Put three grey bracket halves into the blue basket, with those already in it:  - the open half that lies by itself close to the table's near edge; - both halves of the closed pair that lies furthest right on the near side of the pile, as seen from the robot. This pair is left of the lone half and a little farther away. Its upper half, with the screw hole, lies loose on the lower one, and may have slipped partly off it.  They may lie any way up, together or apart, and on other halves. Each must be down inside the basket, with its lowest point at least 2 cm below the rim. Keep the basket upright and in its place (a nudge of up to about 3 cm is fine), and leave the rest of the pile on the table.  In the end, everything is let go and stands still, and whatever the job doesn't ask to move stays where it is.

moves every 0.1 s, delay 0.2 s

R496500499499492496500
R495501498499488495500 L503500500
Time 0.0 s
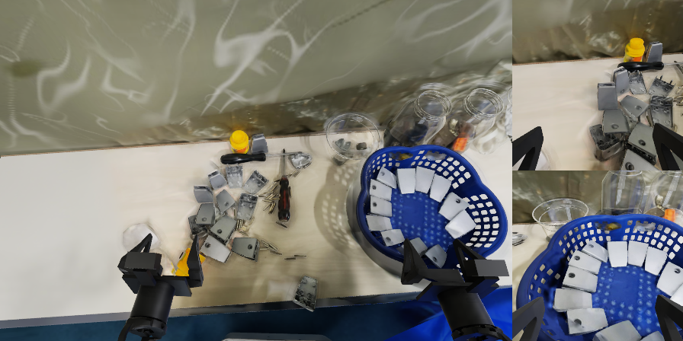C566 R581638276502536593600500498089e572625117 L458636278505536593600500495089e458625119

R497502498499484492500 L503500500
R499502498499486492500 L503500500
R492502496498483491500 L502500500
R491503495498486492500
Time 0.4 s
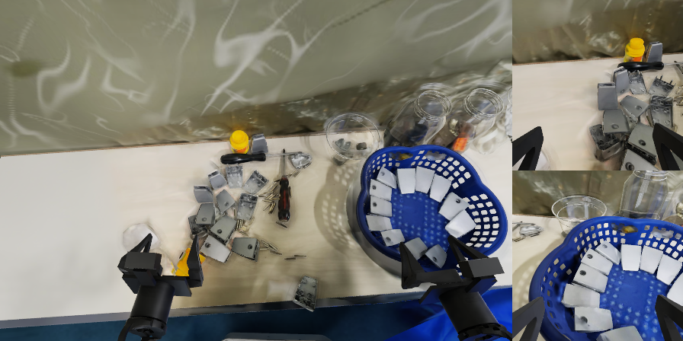C566 R578637276487538592598492517089e583624117 L458636278505536593600500495089e458625119

R487504494498483492500
R491503496499486493500
R487503495499483492495
R491503496499487493495
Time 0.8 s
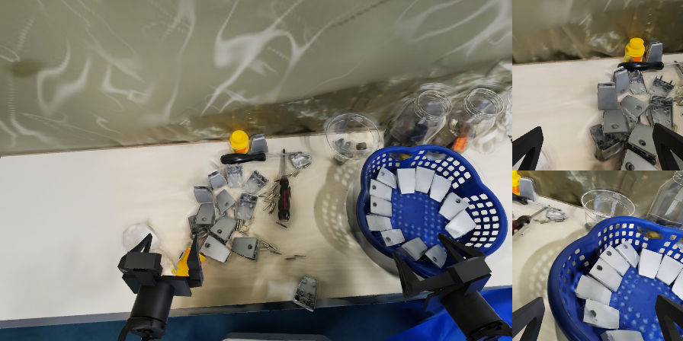C566 R572639273471542586591484538089e598621119 L458636278505536593600500495089e458625119

R487503496498483492500
R492502498499486492500
R488502497499482491495
R493502498500487493495
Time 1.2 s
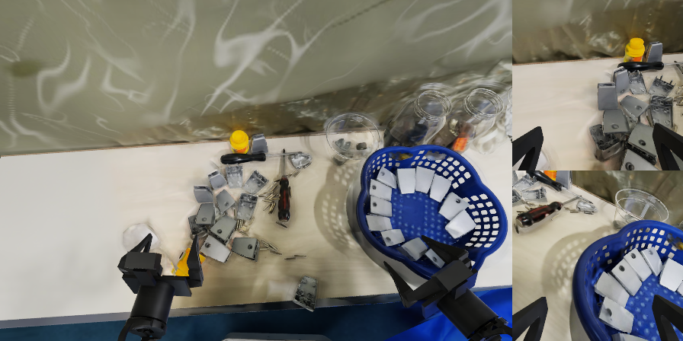C566 R565640271457548576577476559083e613617123 L458636278505536593600500495089e458625119

R488502496499483491500
R492502498499487493500
R486502496498480491495
R484502496499475488495
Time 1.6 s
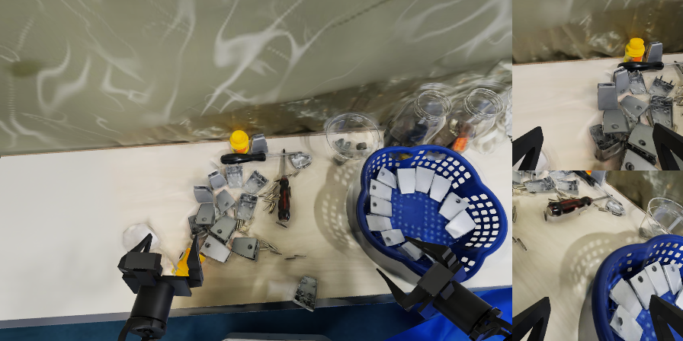C566 R559641269446554565560471574078e625613133 L458636278505536593600500495089e458625119

R480503494499471486493
R493499502501482490495
R494498504500485491500
R493501500499487493500
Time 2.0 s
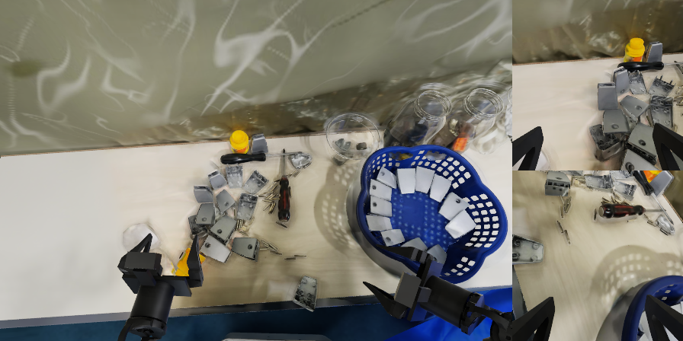C566 R552642267437563546532466589070e635610144 L458636278505536593600500495089e458625119

R488503495498484493500
R495499502501487493500
R493498502501485492500
R493499501500487493500
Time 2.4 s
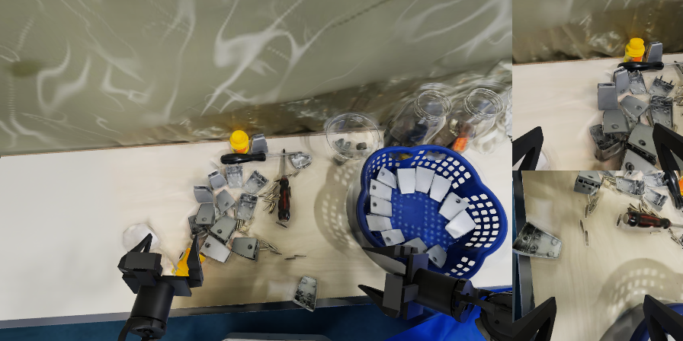C566 R547644264435570531510467594070e639608155 L458636278505536593600500495089e458625119

R490501500499485493500
R494499503500487493500
R491500502500484493500
R493499502500486494500
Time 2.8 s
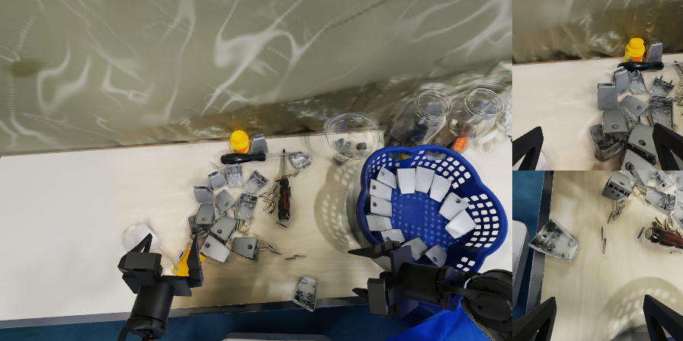C566 R542645262437576516487469594070e640607166 L458636278505536593600500495089e458625119

R490501501500485493500
R492499503500487493500
R487501500499484493500
R491499503500487494500
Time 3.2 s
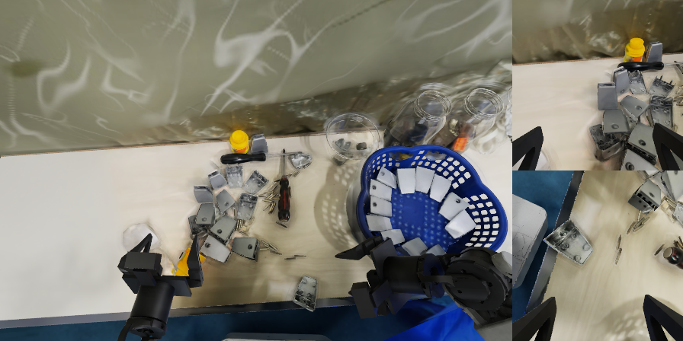C566 R537647260444583500461474588070e638608178 L458636278505536593600500495089e458625119

R486501501500482492500
R482504498499475489500
R476507497498471487500
R474504501499470487500e469497559
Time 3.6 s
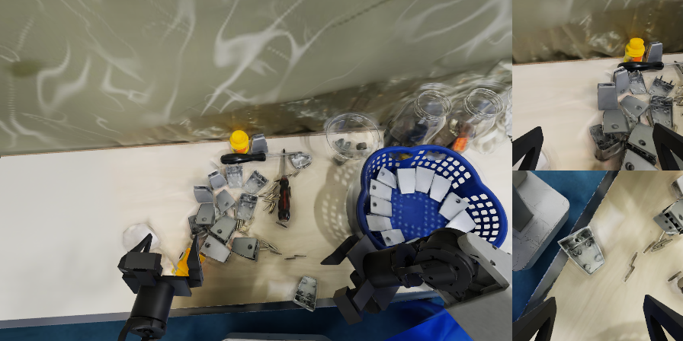C566 R533649257456588485439482577070e633609189 L458636278505536593600500495089e458625119

R480503503499469487500e473489561
R486503503499466485500e473484563
R494501506499475488500e480487546
R495498508500484493500e486491531
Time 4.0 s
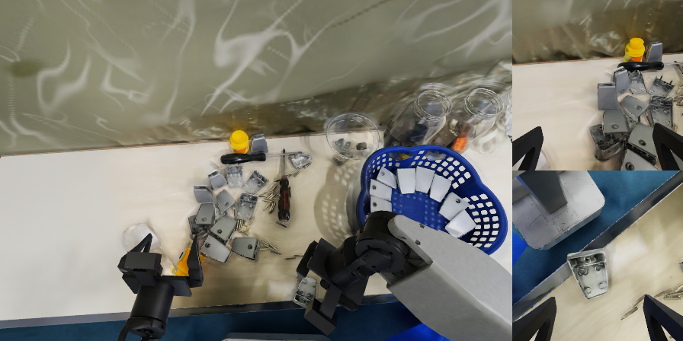C566 R525652255476593471415494552070e624609205 L458636278505536593600500495089e458625119

R497496508501494498500
R502497506
R505502500
R504502499
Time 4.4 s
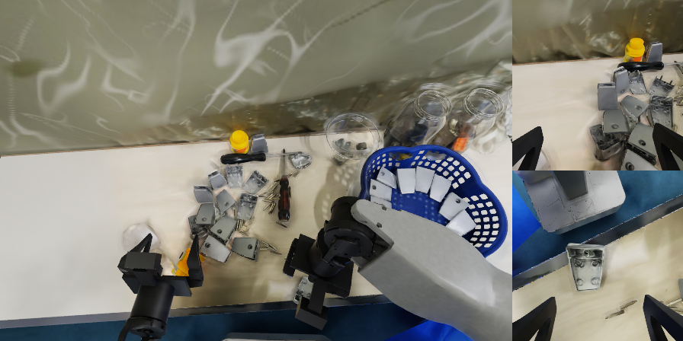C566 R523650258485594470408498539070e620606214 L458636278505536593600500495089e458625119

R504502499
R503502499
R502501500
hold
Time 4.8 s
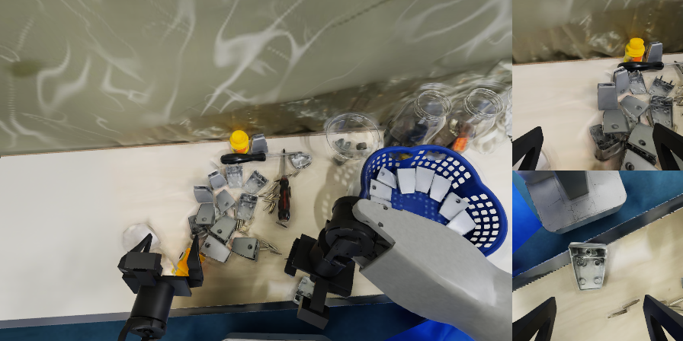C566 R524651258486594469408499539070e621606214 L458636278505536593600500495089e458625119

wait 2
R502512494
R503524489
R503534484e511495497
R502537482e510493500
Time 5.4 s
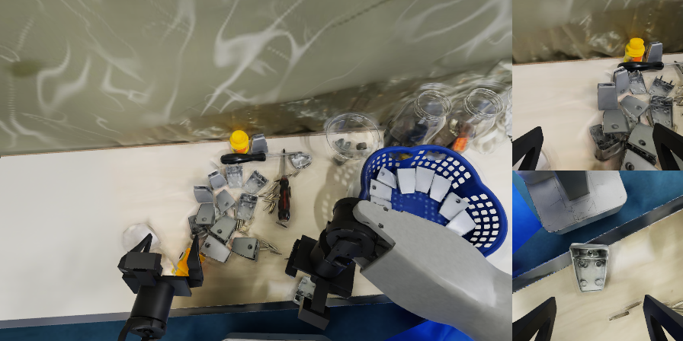C566 R524654256485594469408498539070e622606213 L458636278505536593600500495089e458625119

R504524492
R502512504
R498513501
R498512498e502494507
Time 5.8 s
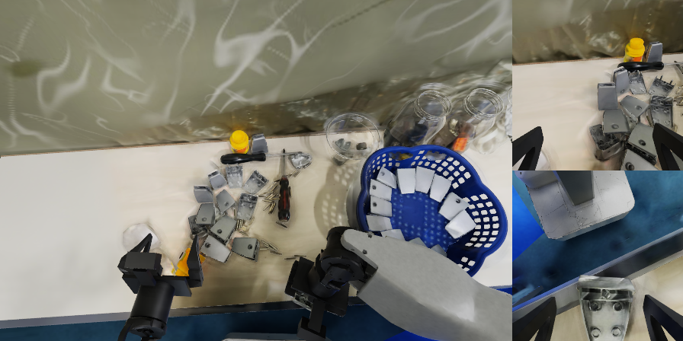C566 R525666250486594467408500539070e624605211 L458636278505536593600500495089e458625119

R498508497e503492509
R499501501501500499460
R500498506501501500460
R500499502500501500470
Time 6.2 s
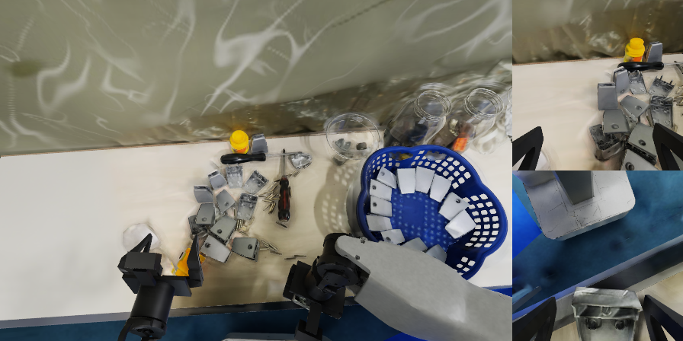C566 R524670249486594468408500538055e624605212 L458636278505536593600500495089e458625119

R500499501501501500484
R500499502501501500484
R500499502500501500484
R500493501
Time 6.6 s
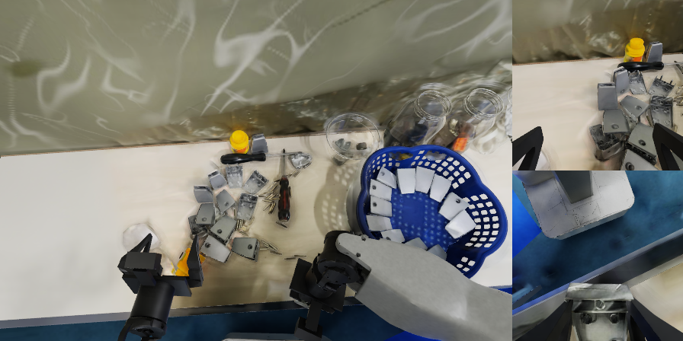C566 R524670249486594468408500539042e624604212 L458636278505536593600500495089e458625119

R499486500
R502471503
R503459505e513478516
R509456510e517472518
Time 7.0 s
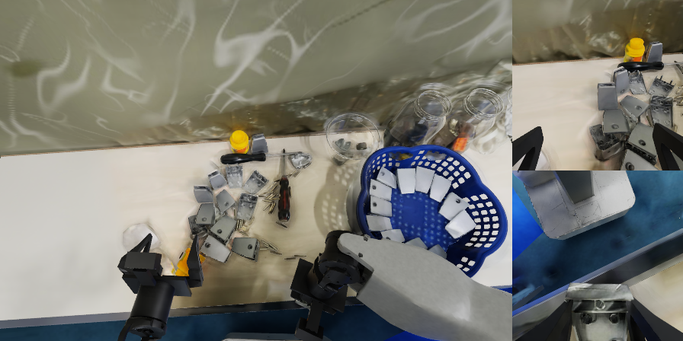C566 R524666248487593467408501539042e626602214 L458636278505536593600500495089e458625119

R515458516
R511475513
R504492504
R499501497
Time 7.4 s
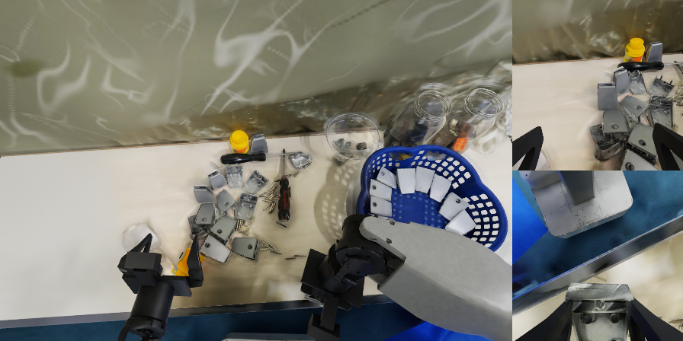C566 R529650254486594469408499540042e631595218 L458636278505536593600500495089e458625119

R498502495
R498499498
R498499499
R498499499
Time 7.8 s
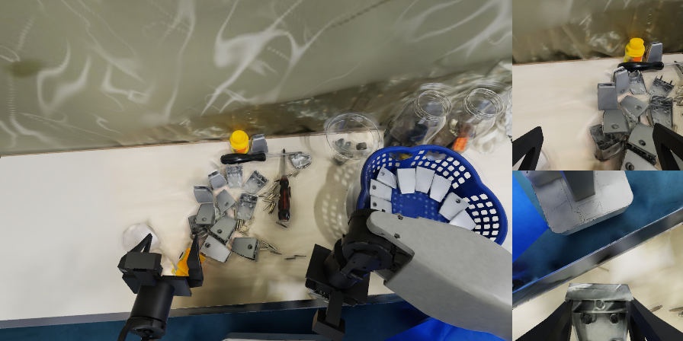C566 R529651253486594469408500540042e631594218 L458636278505536593600500495089e458625119

R498499499
hold
hold
hold
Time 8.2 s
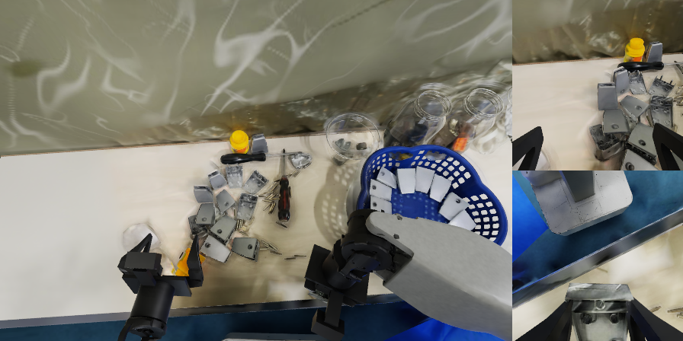C566 R529651253486594469408500540042e632594218 L458636278505536593600500495089e458625119

hold
R508496506500507500490
R516491513500514500490
R527490521501515500490
R533493523501513499490e525477496
R533493523500512499490e523476497
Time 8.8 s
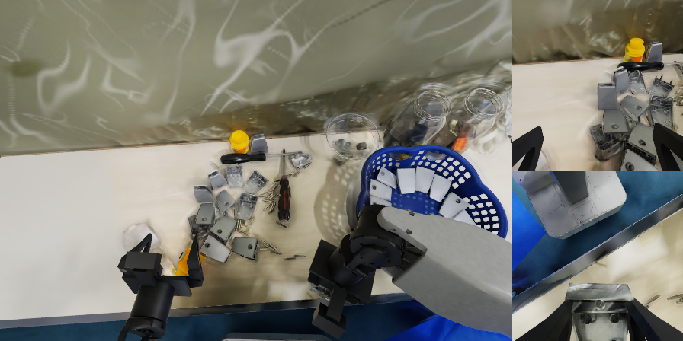C566 R533648257481594471414499552042e635592216 L458636278505536593600500495089e458625119

R523495517500507498490
R522496523502508499490
R525500522501510500490
R531500524500513500490
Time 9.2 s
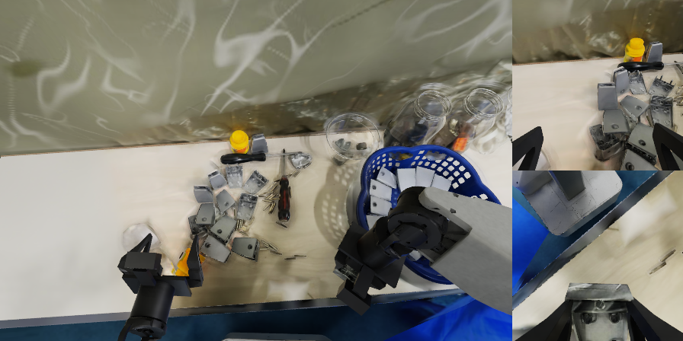C566 R542646263478594474421499562042e642586214 L458636278505536593600500495089e458625119

R526503517500509498490
R523502515500508499490
R523501518500509500490e510489496
R530501524500512500490e512487495
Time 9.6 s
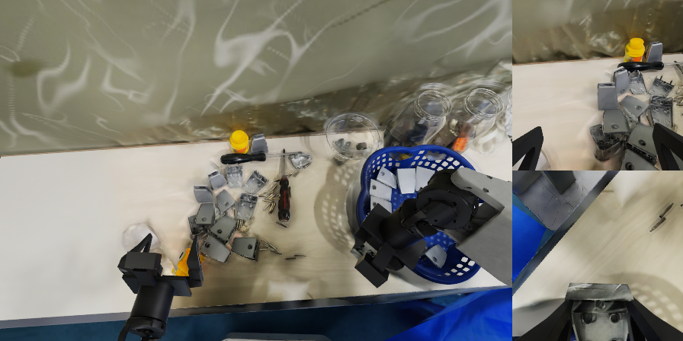C566 R551646271474594477431499573042e647582211 L458636278505536593600500495089e458625119

R528501519500509498490
R525498520501508499490
R524498521500510500490
R530500525500512500490
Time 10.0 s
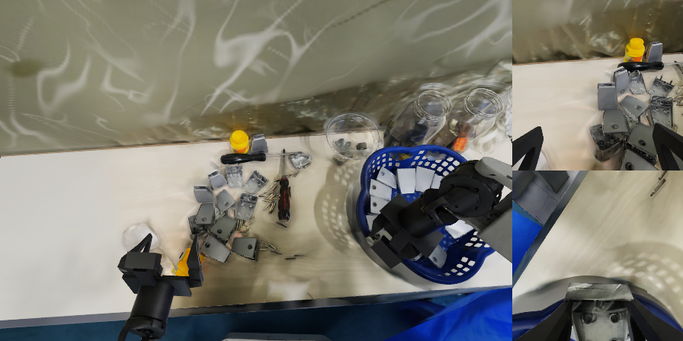C566 R560646276472594479440500580042e649579210 L458636278505536593600500495089e458625119

R525501518501508499490
R524502517500508499490
R526501519500510499490
R531501526501513499490
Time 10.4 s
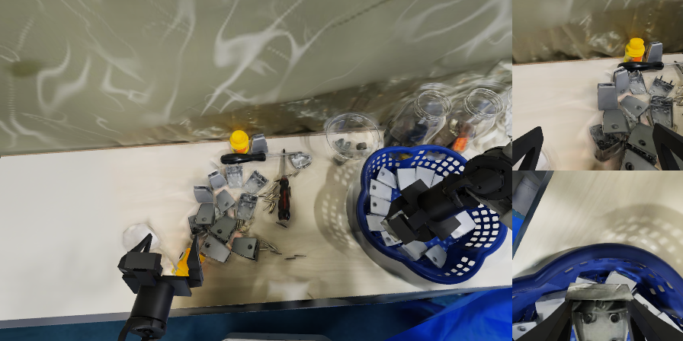C566 R570646284469594483452500588042e651577208 L458636278505536593600500495089e458625119

R523500517500508500490
R523506515500508500490
R524511518500510500490
R529514522500512499490
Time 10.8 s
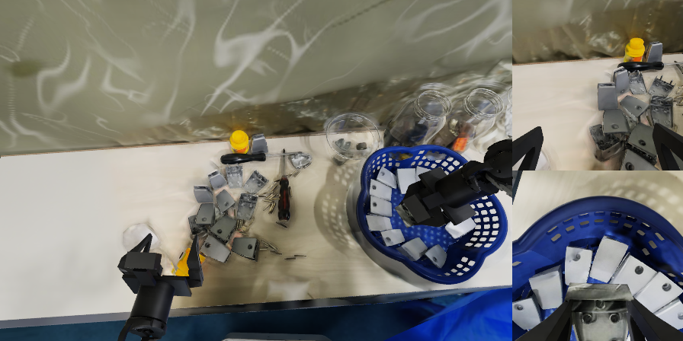C566 R578646291468594487462499593042e652577208 L458636278505536593600500495089e458625119

R526523519500513499490
R518527514500512500490
R512528508499509500490
R508523504499507500490e493514497
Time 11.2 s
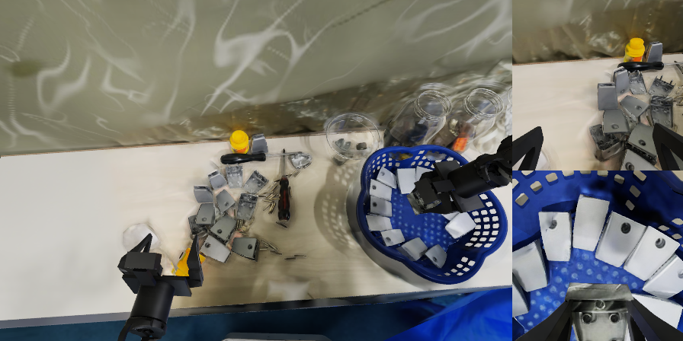C566 R588655299466594495480499598042e651579207 L458636278505536593600500495089e458625119

R505518504500504500490e493512498
R503518501
R503517499
R502512501
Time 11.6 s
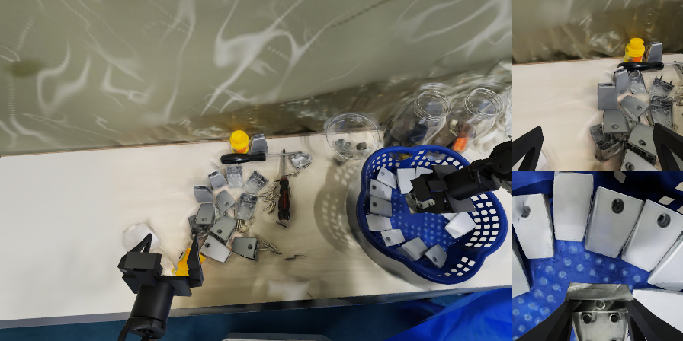C566 R590661300466594495485499599042e650582206 L458636278505536593600500495089e458625119

R503510502
R503509502
R502507501
R502507500
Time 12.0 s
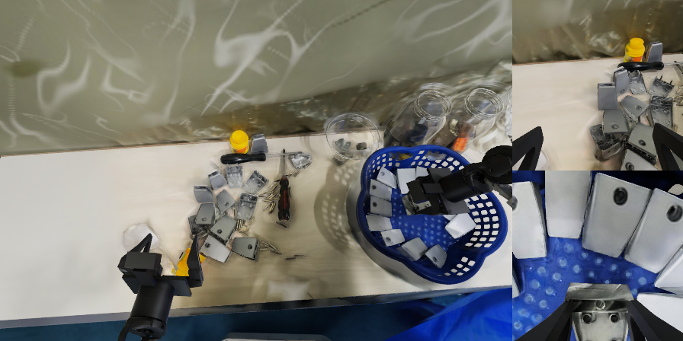C566 R590665301465594495485499599042e648584207 L458636278505536593600500495089e458625119

R502508500
R503508501
R502505500500499500514
R502502500500499500514
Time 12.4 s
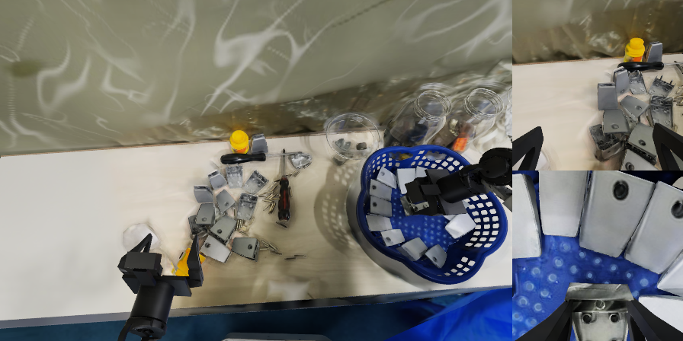C566 R590667301465594495485499599042e648584207 L458636278505536593600500495089e458625119

R502501501500500500511
R502501501
R502501501
hold
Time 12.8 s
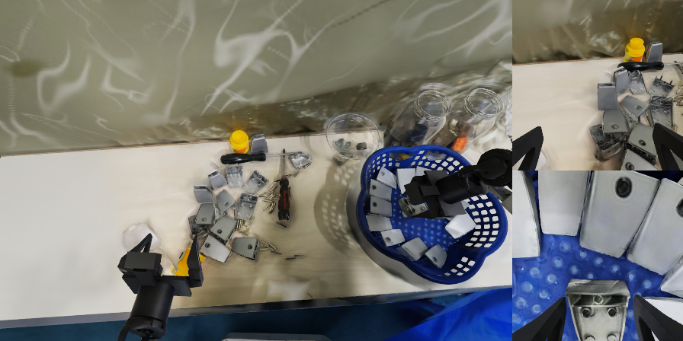C566 R590668301465594495485499599054e648585207 L458636278505536593600500495089e458625119

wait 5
R499490500
R499480499
R492463497
R489450498
R479456497501502500505
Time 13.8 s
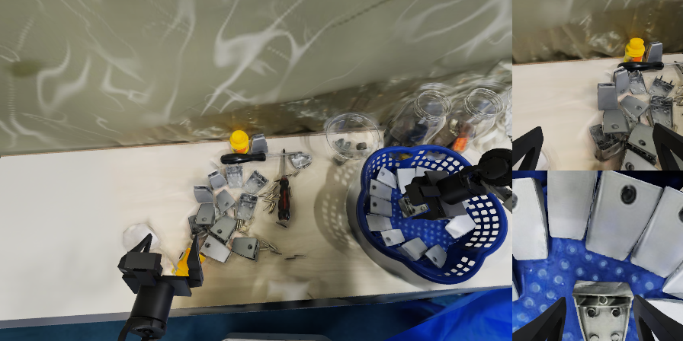C566 R588660299466594494484501599054e649582207 L458636278505536593600500495089e458625119

R472470495502504500505
R469483490500504501500
R465494485499504501500
R464499486499504501500
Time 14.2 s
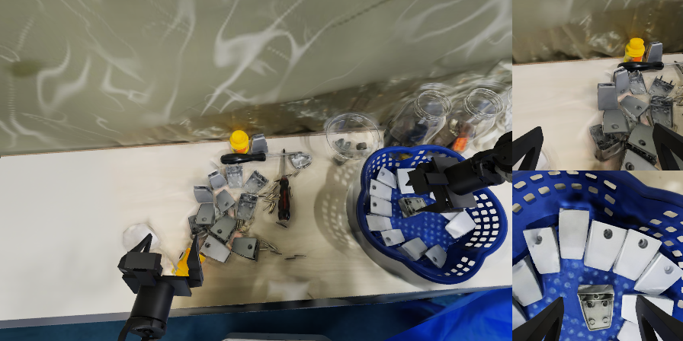C566 R578648298466594498490499600058e650580207 L458636278505536593600500495089e458625119

R462500486500504501500
R461500486500504501508e488517499
R461500485499504501508e487518500
R461502485499504501505
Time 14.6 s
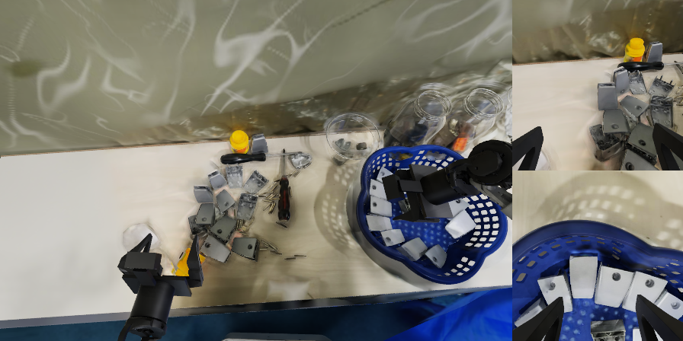C566 R566647295465594500496498600061e648584207 L458636278505536593600500495089e458625119

R461502485499504501505
R462501486500504501504
R462500486500504501500
R462500486500504501500
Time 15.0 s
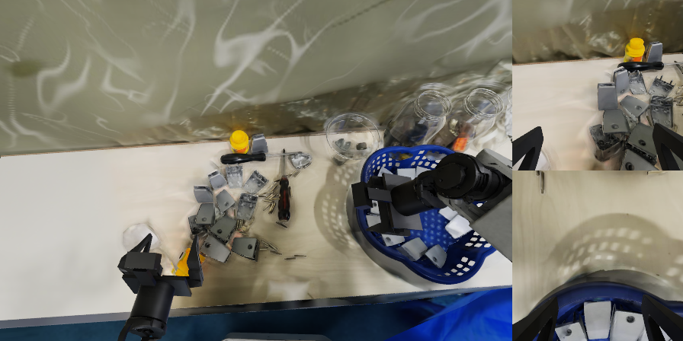C566 R550647290464593503504499600068e642590208 L458636278505536593600500495089e458625119

R461500486500504501500
R461500486499503501500
R461500485499503502500
R462500486500504501500e477522499
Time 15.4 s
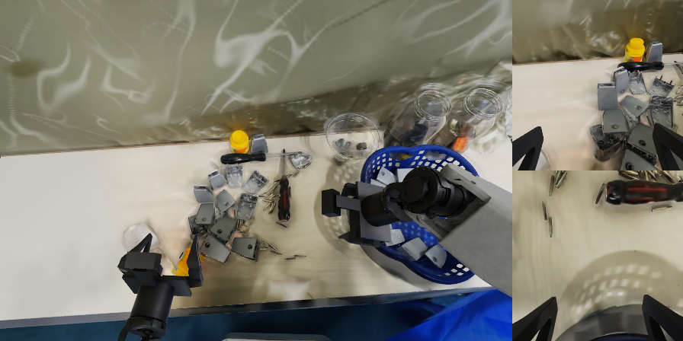C566 R538648286464593504509499600068e636596209 L458636278505536593600500495089e458625119

R462501485500504501500
R462504484499505502500
R474503488499502501500
R470506486498505501500e428564452
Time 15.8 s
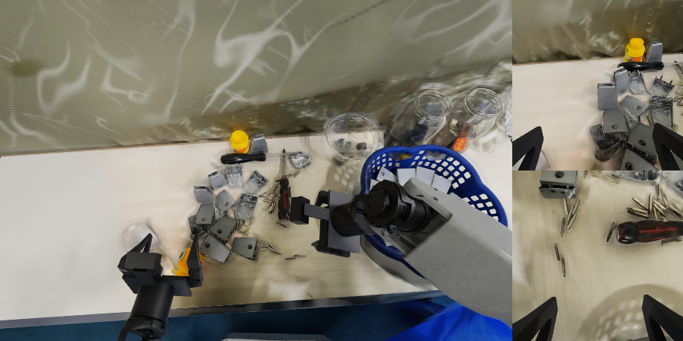C566 R525647283463593507514498599068e626606208 L458636278505536593600500495089e458625119

R461510480497506502500e417563449
R452513476497507502500e410558447
R452512476497507502500e413549450
R455511479497507502500e421539455
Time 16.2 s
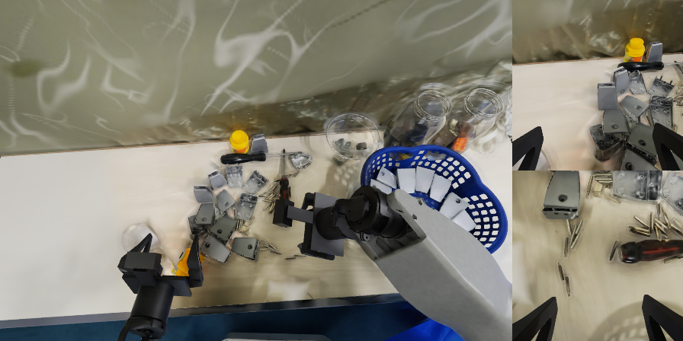C566 R516649281464593509518497598068e606621197 L458636278505536593600500495089e458625119

R460509482498506502500e431529462
R466508484498505502500e445521469
R473507487498504503500e458514475
R481505490498503503500
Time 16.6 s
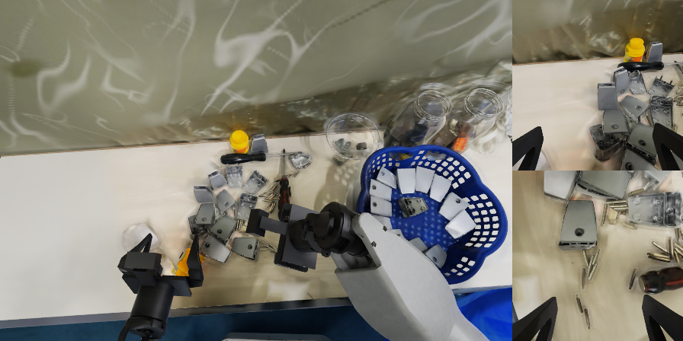C566 R507651278464593512524497597068e590629189 L458636278505536593600500495089e458625119

R490504495
R495503500500503500500e480504489
R495502500500503500500e475505485
R488501495
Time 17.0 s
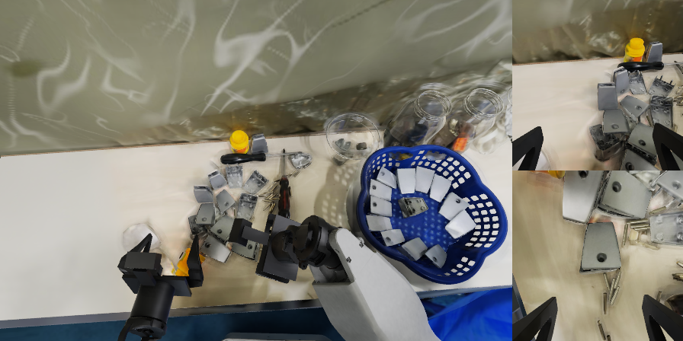C566 R502653276463592512528498596068e579633183 L458636278505536593600500495089e458625119

R487504490498500502500
R495502497e485502490
Re489502492
R498500498
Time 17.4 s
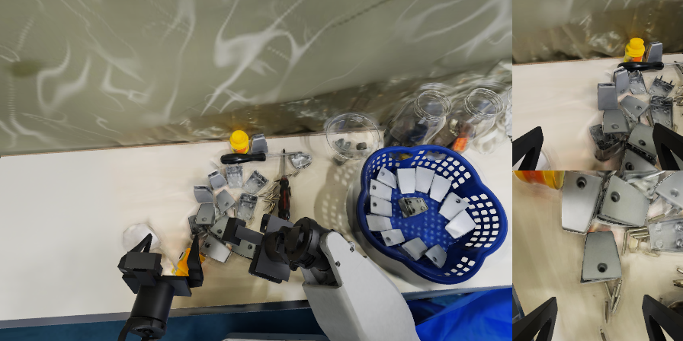C566 R499653275462592512529499596068e573634180 L458636278505536593600500495089e458625119

R497500496
hold
hold
hold
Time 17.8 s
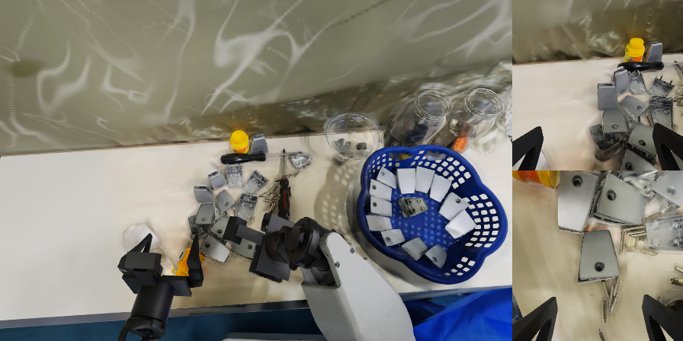C566 R499653275462592512529499596068e570634178 L458636278505536593600500495089e458625119

R496511500500501500500
R491522500
R487532500499502500500e466502480
R483534499e460501479
R486522499
R488514496
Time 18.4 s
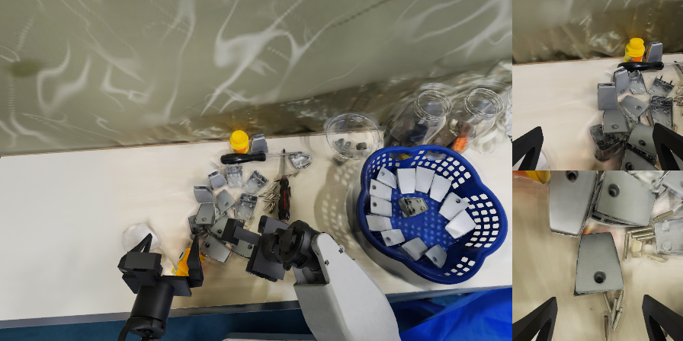C566 R496663277463592514532498595068e564634174 L458636278505536593600500495089e458625119

R494511501
R497510504e486499496
R497506502e485499495
R496501501501500500460
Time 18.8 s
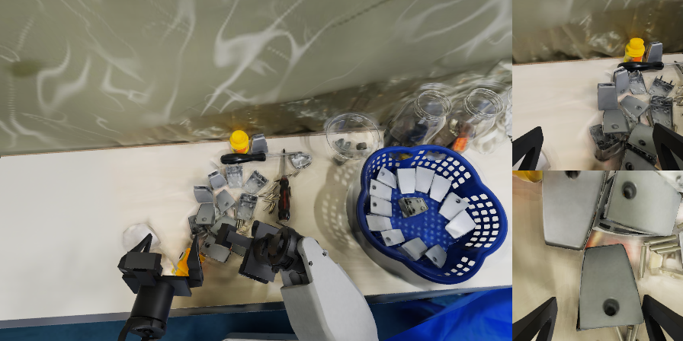C566 R493669276463592512531500595068e557634171 L458636278505536593600500495089e458625119

R497500498500500500460
R499501499500500500471
R500501500500500500486
R500501500500500500486
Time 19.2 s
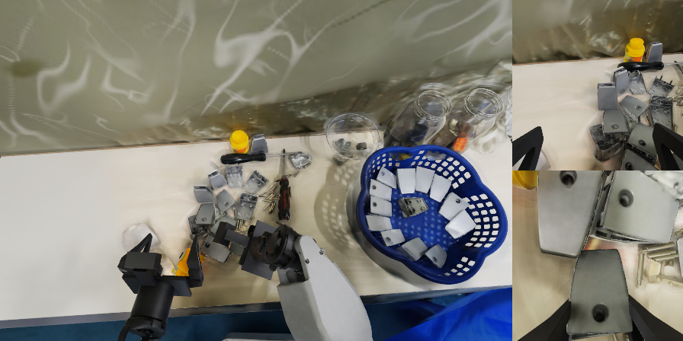C566 R492669276462592513531500595040e554634170 L458636278505536593600500495089e458625119

R500501500500500500486
R503494499501500503490
R507488498502500506490
R514477497503501509490
R518468497504501511490
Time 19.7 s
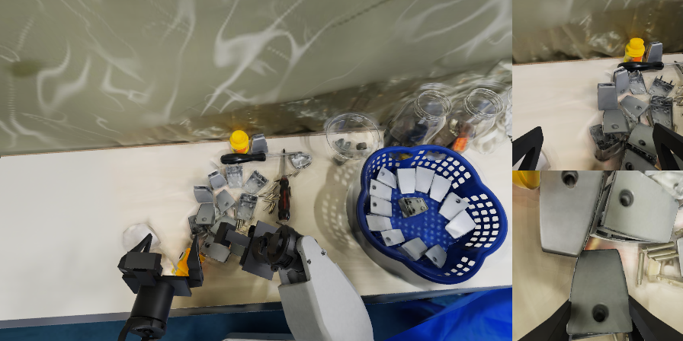C566 R493667276459590514531500595040e555634168 L458636278505536593600500495089e458625119

R521459499504500510490
R522455501503500508490
R513470503502500504490
R505487505e509501505
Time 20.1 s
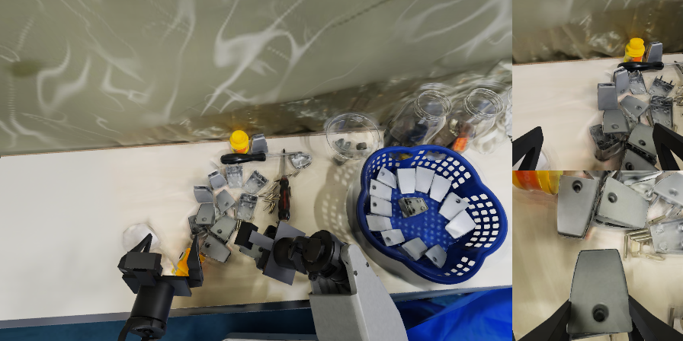C566 R500654273447583516532501595040e558634164 L458636278505536593600500495089e458625119

R499497501e506500503
R499499500
R501498502
R500498502
